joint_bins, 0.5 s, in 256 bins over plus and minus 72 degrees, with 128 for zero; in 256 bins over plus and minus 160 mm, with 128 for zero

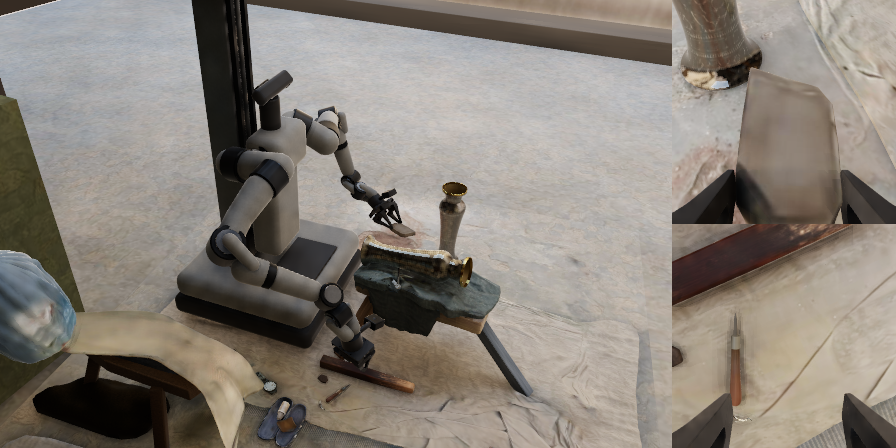R joints -11 74 -31 -113 3 32 -48, 429 -324 145, 10 18 -98, 93 -38 2, 50. L joints 29 87 -27 -87 59 -49 -19, 303 426 99, 81 -35 -47, -41 -91 -1, 48. Torso joints 28. Base. Camera 799 -1383 1372, -31 76 -56, 93 38 0

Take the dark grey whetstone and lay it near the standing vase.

137 130 127 132 128 122 135 117 129 97 143 158 122 133 107 14 128 128 128 128
